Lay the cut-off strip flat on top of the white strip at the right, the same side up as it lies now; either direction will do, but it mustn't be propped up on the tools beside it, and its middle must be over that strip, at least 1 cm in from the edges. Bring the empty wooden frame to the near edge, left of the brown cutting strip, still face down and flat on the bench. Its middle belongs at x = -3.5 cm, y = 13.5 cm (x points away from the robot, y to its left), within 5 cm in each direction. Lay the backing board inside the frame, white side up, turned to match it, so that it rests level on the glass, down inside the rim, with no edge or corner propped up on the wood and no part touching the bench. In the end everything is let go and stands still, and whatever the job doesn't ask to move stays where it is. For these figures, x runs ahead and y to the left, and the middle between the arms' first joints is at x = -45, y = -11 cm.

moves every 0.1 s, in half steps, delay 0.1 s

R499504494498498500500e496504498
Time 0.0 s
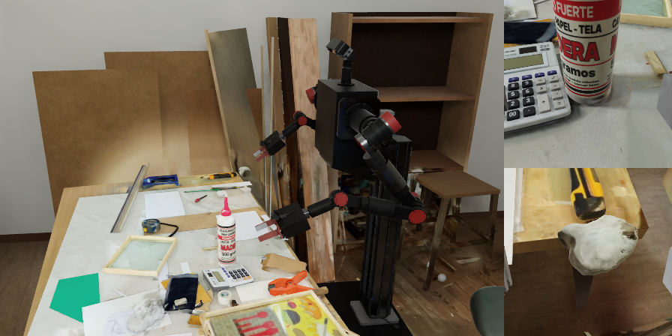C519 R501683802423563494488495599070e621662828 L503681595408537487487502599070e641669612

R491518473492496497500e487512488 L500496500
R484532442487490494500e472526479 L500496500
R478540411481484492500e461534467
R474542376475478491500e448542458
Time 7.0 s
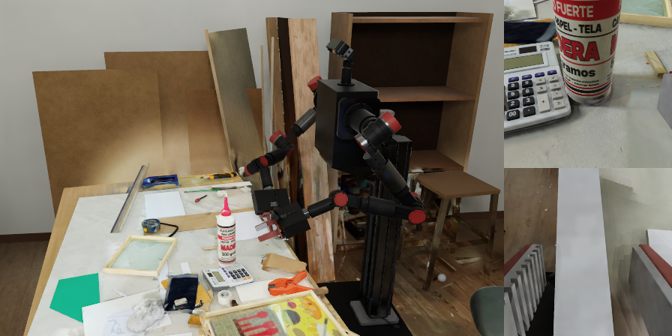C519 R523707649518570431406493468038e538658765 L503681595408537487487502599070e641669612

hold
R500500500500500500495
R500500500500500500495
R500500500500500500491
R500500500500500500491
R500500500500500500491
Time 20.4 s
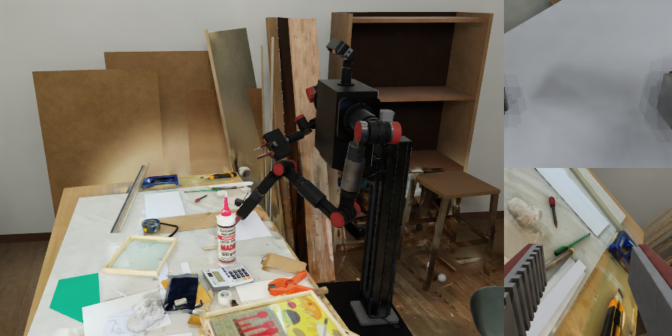C519 R501668770414524455451434557038e607644862 L481703661445581520531499595070e577676617

L500506500
L502506500
L500506500
L500506500
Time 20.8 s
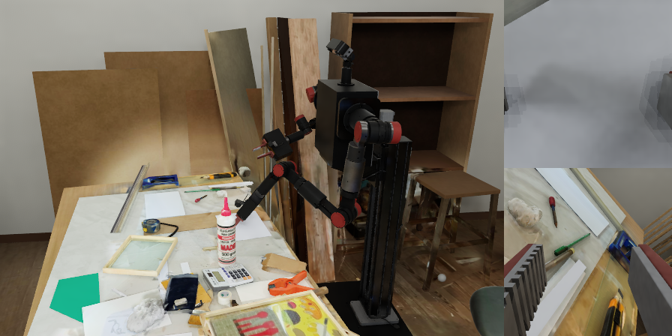C519 R501668770414524455451434557038e607644862 L481704661445581520532498595070e578676617

L500506500
L500506500
L500504500
L500504500
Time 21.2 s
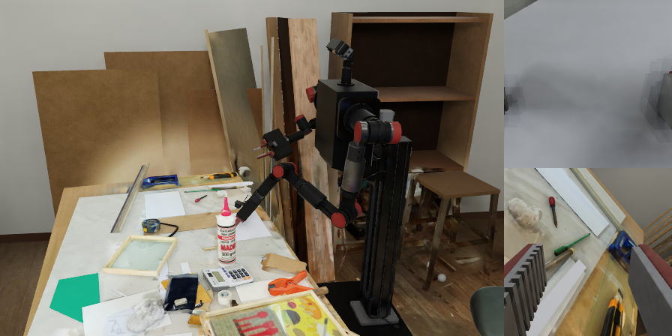C519 R501668770414524455451434557038e607644862 L481705661445581520532498595070e578676617

L500504498
L502506498
L502506500
L500500500
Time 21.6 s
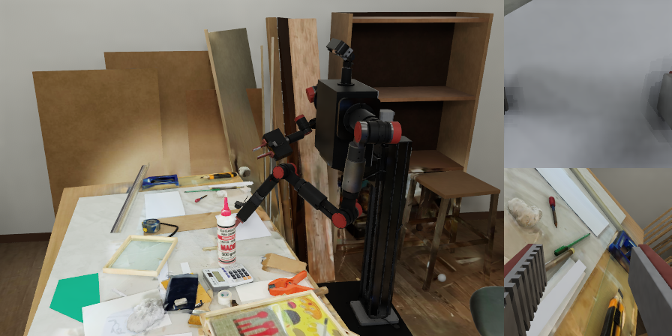C519 R501668770414524455451434557038e607644862 L481705661444581520531498595070e578676616

L500500500
hold
L500498500
L502498498
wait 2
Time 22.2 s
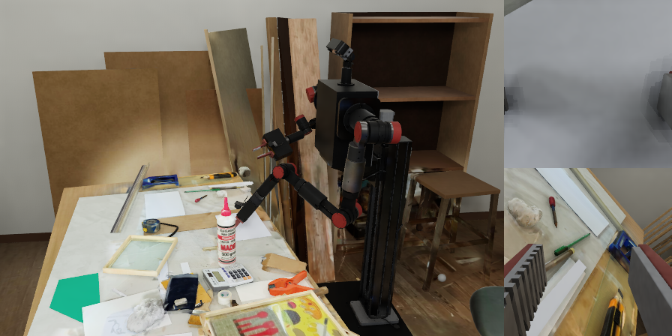C519 R501668770414524455451434557038e607644862 L481705661444581519531498595070e579676616

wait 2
L500502500
L500506500
L511504505
L523502507
L524502505
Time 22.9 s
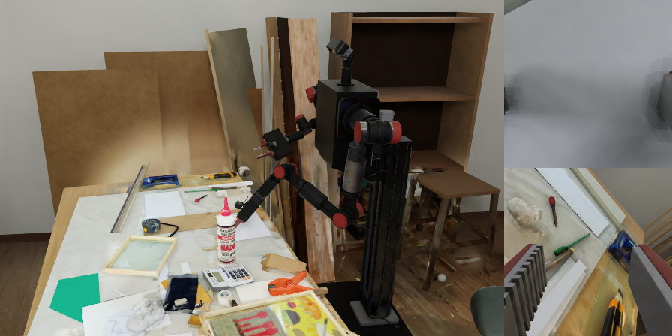C519 R501668770414524455451434557038e607644862 L483705661444580519530499595070e580677617

L523502507
L527504507
L523504507
L521502506
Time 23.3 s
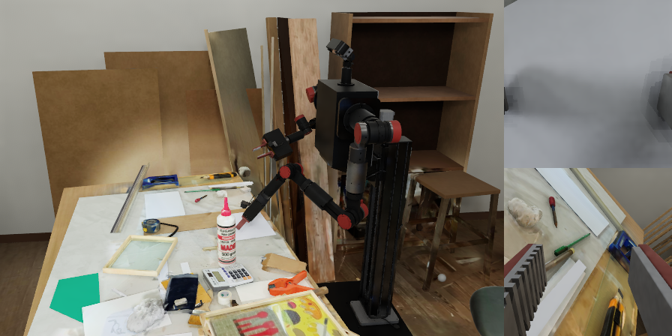C519 R501668770414524455451434557038e607644862 L487705662444580519530499595070e584678617

L527504507
L523502507
L523504507
L527504507
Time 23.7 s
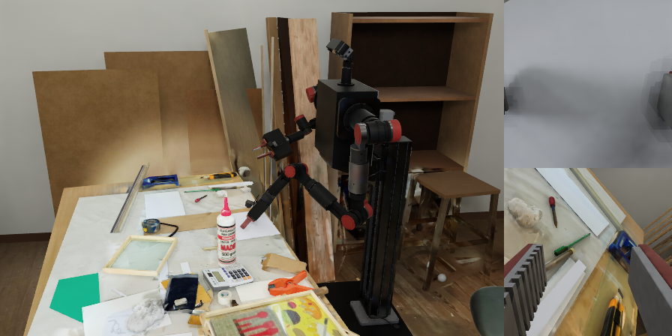C519 R501668770414524455451434557038e607644862 L492705664443580519530499595070e588678618

L524502505
L524502505
L527504507
L523504507
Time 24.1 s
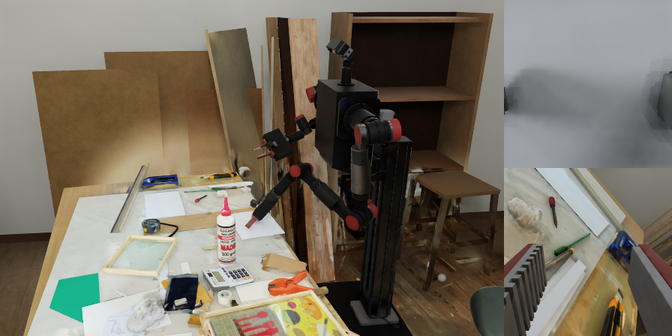C519 R501668770414524455451434557038e607644862 L497705665443580519530499595070e592679619

L523502507
L527502507e534502520
L522504504e532500522
L510482501
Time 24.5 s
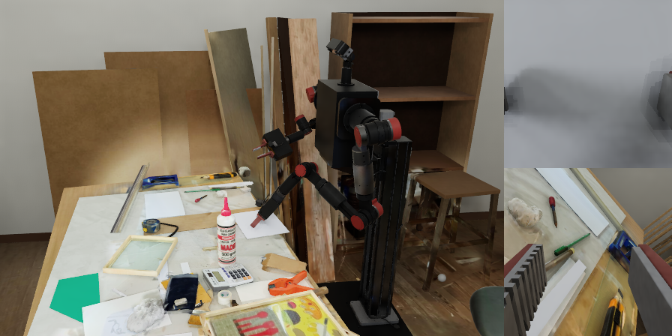C519 R501668770414524455451434557038e607644862 L502705666443580519530499595070e596679621

L502456500
L483438486500500500483
L469426472500500500483
L465424470500500502476e439486527
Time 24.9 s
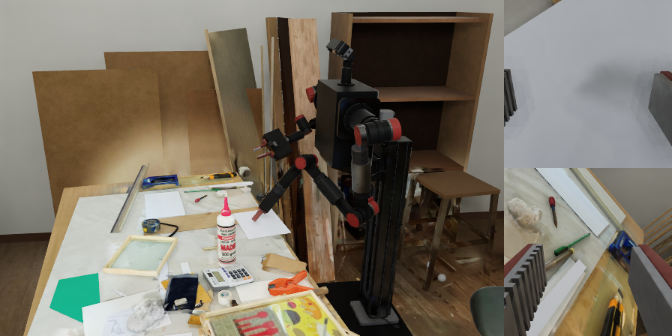C519 R501668770414524455451434557038e607644862 L500694663445582519531499595056e590678625

L465428472502500502482e439484525
L472448479502498500483
L479462486500498500490
L489480493500500500495
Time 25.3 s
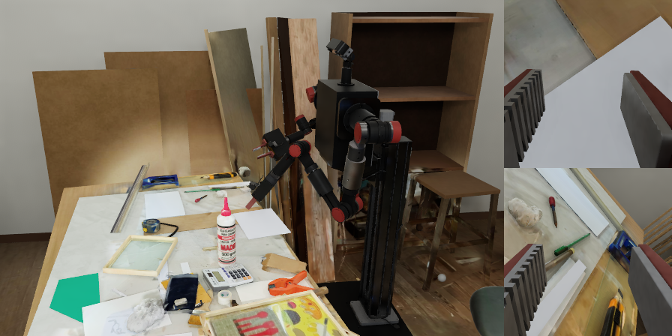C519 R501668770414524455451434557038e607644862 L495683658445581519531499595033e579676628

L496494498
hold
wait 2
L496502502498502502500e498500498
L486504502492508503500e491498493
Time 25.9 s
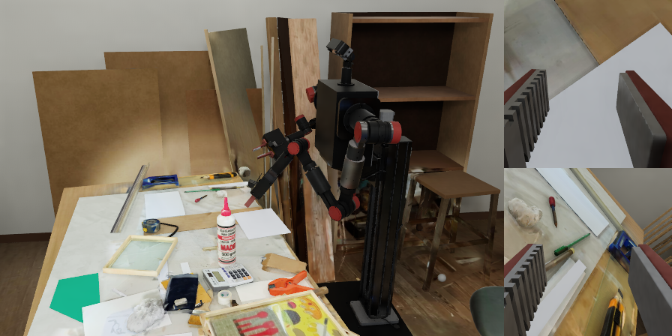C519 R501668770414524455451434557038e607644862 L494682658444581519531499595032e576675628

L471510505483518504500e477494487
L455514505475526507500e466490480
L442520499469532509500e457486473
L432526494463536506500e449482468
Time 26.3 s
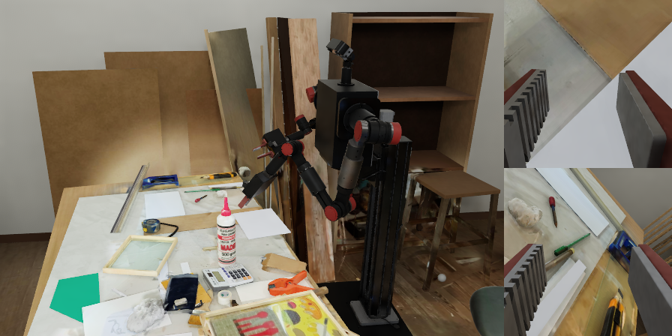C519 R501668770414524455451434557038e607644862 L485685659444582515549518585032e570673624

L425528485459538505500e442476465
L417530472457540505500e440470461
L410534458455540503500e438464459
L406532441456538501500e436458457
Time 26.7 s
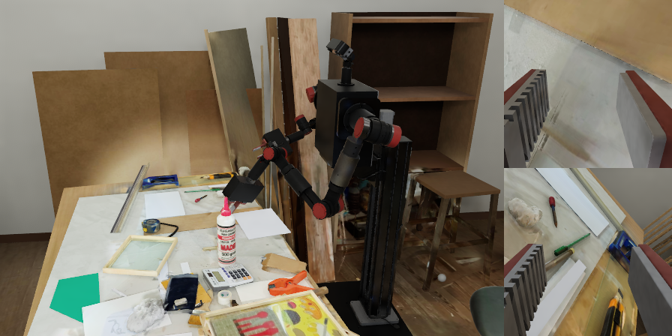C519 R501668770414524455451434557038e607644862 L467693653445583504571544555032e558666616

L406526427458536499500e438454457
L407520413460532497500e440450457
L411514399464528496500e444446459
L418504392468526494500e450444460
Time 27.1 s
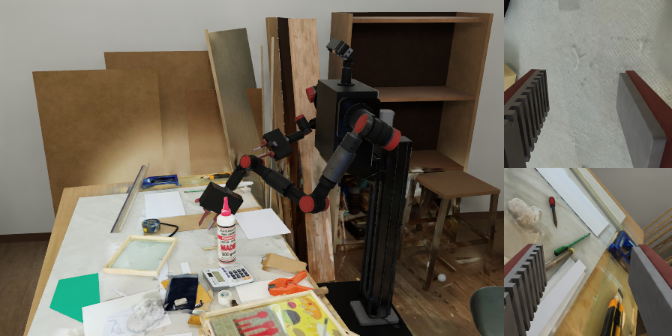C519 R501668770414524455451434557038e607644862 L447699635447584492582553519032e546656607

L426496389470522495500e454442463
L434490390474516495500e460444465
L445486395480512496500e467448470
L456482406484510496500e475456475
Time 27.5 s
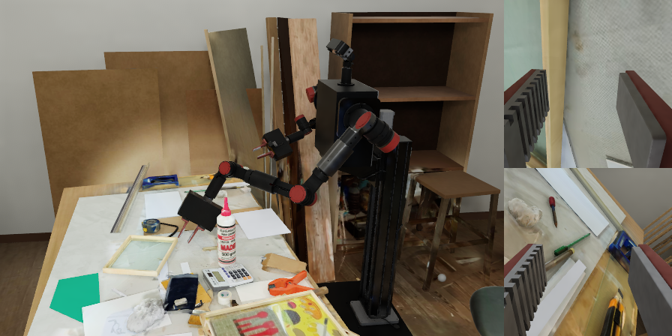C519 R501668770414524455451434557038e607644862 L433698611449585483586551496032e537645599

L466484424488508497500e480462482
L476486445492506497500e485472486
L487490468e493484491
L495494489e498496496
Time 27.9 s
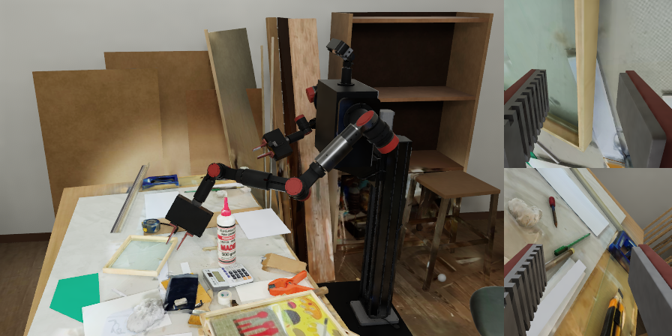C519 R501668770414524455451434557038e607644862 L428695598451585480587548489032e534639596

hold
hold
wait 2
R500504498e500502498
R499512492504498500500e501510492
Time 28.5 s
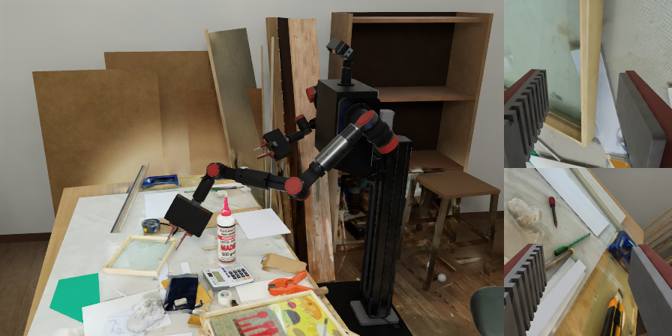C519 R501668770414524455451433557038e607645862 L428695598451585480587548489032e534638596

R498526484508494503500e500518486
R499540474507492505500e500526478
R500550462511488505500e499534470
R504556448513486508500e498540464
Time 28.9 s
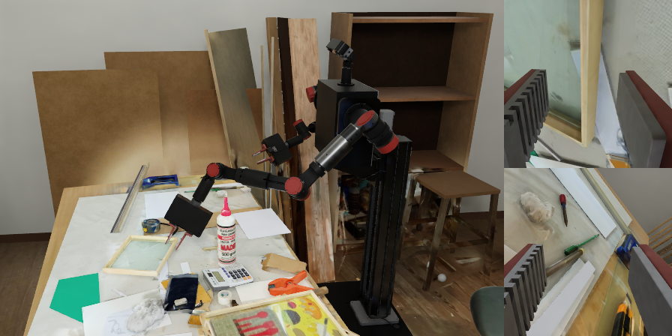C519 R501676765417525451450427548038e607650857 L428695598451585480587548489032e534638596

R507560436511484507500e497544457
R513564423513480512500e493546453
R518562411513478514500e492546449
R525558400514476518500e488546442
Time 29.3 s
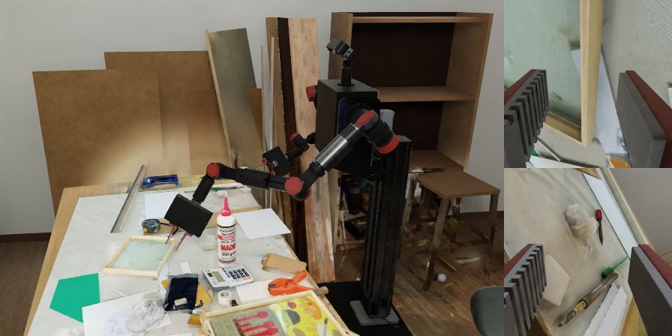C519 R504690749422524442451418531038e605660847 L428695598451585480587548489032e534638596

R531552391512474519500e487546440
R537544383513472526500e483542438
R542534382509474525500e483540436
R548526381509474527500e481536435
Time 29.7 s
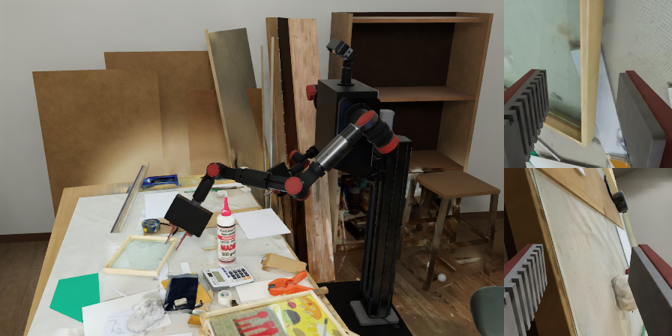C519 R512701724432517429462409514038e602669835 L428695598451585480587548489032e534638596

R552518383509474531500e479532437
R553510389507478531500e477526441
R551504401505480527500e478522445
R548500413503482525500e481518452
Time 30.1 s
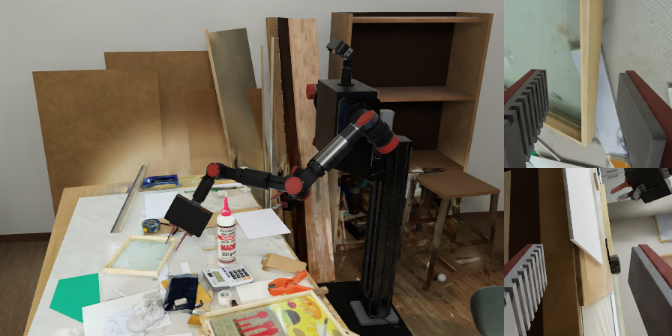C519 R523704701443507418482402503038e598675822 L428695598451585480587548489032e534638596

R543498426503484527500e483514458
R535496442502488520500e486510466
R525496459502492514500e491506475
R515498478501496508500e495504487
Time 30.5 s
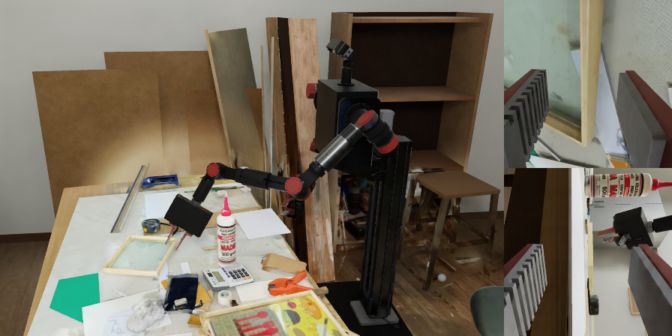C519 R531703688450501413498400500038e595677815 L428695598451585480587548489032e534638596

R505498493e496502496
hold
hold
hold
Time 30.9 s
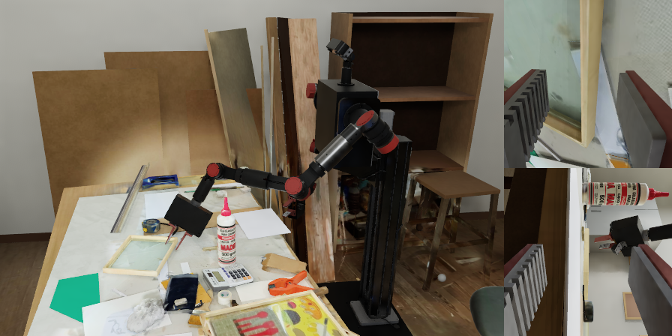C519 R532703687451500413500400500038e594678813 L428695598451585480587548489032e534639596

hold
R498502500 L500504500
R496502498 L500506500
R496502498 L500506500
R496502498 L502506500
R494502497 L502506500
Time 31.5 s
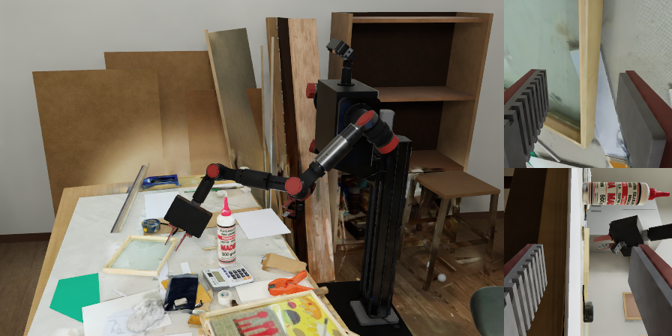C519 R531704686451500413500400499038e594678813 L428696598451585480587548489032e534639596

R494502495 L500506500
R496502498 L500504500
R496502498 L500504500500500500495
R496502498 L500506500500500502495
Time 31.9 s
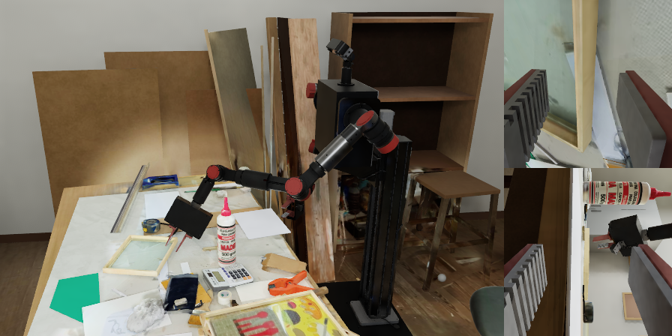C519 R530704686451500413501400499038e593678812 L428697598451585480587548489031e534639596

R494502497 L500506498
R494502497 L500506498
R496502498 L500504500
R496502498 L500506500
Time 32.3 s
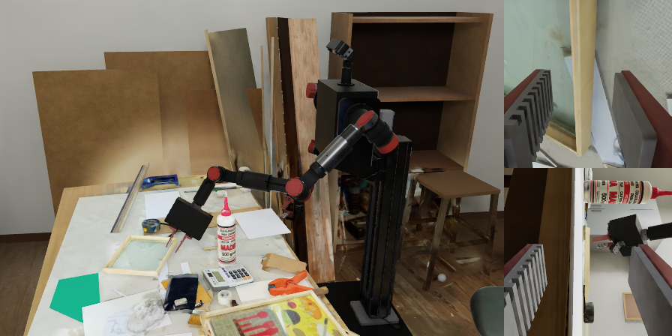C519 R529704685451500413501400499038e592678812 L428698598450584480587549489028e534640596

R496502498 L500506500
R494502497 L500504500
R494502497 L500504500
R496500498 L498506500
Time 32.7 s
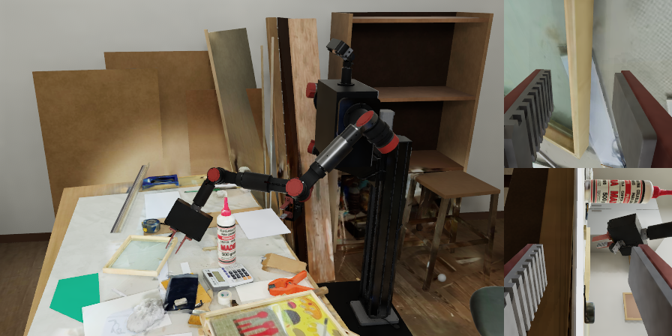C519 R528705685451500413501400499038e591678811 L428699598450584480587549489028e534640596

R496500498 L498506502
R494502497 L498504502
R494502497 L498504500
R496502498 L498504500
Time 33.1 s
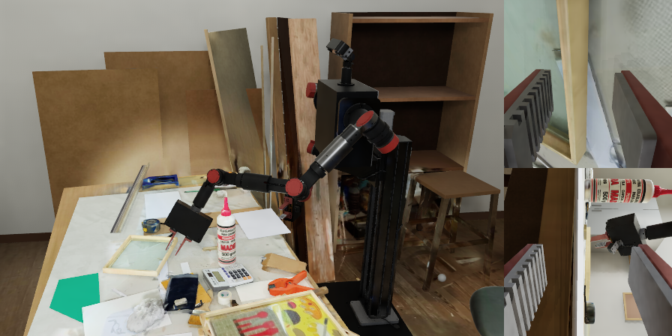C519 R527705684451500413501400499038e590679810 L428701598450584480587549489028e534640597

R496500496 L498504502498500500495
R494500497 L498504500498500500495
R494500497 L498504500
R494500497 L498504500
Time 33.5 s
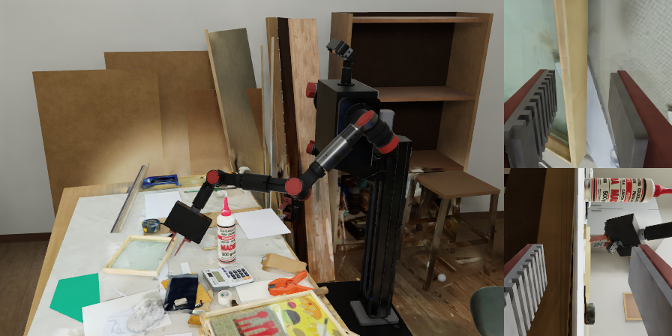C519 R527705684451500413501400499038e590679810 L428701598450584479587548489024e534640597

R494500497 L498504502
R494500497 L498504502
R496500498 L498504500
R496500498 L498504500
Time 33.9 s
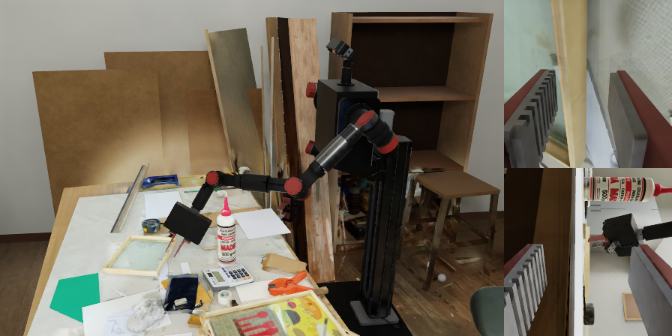C519 R526705683451500413501400500038e589679809 L427702598450584479587548489024e533639598

R496502498 L498502502
R494502497 L496502502
R494500497 L496504500
R494498495 L498504500
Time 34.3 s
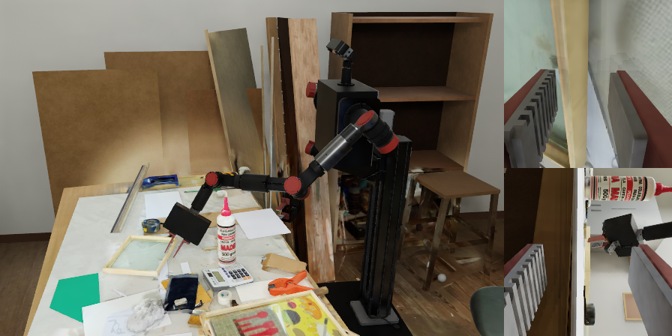C519 R525705682451500413501400500038e588679809 L426703598450584479587548489024e533639598

R494500495 L498504502
R496500498
L498502500
L496504500
